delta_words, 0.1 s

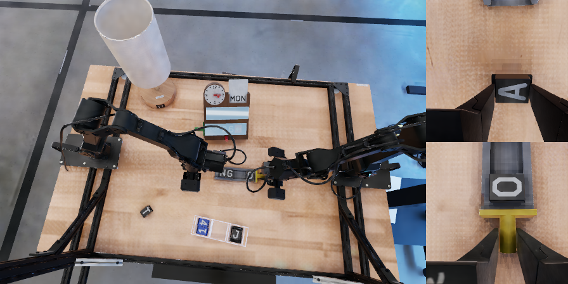R 189 889 184, -50 86 4, 8 0 100, 14. L -65 866 203, 0 100 0, -9 0 -100, 31. Camera 905, 0 94 34, 100 0 0

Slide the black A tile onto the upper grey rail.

R right 0 close 14 L right 38 down 6 near 2 close 31
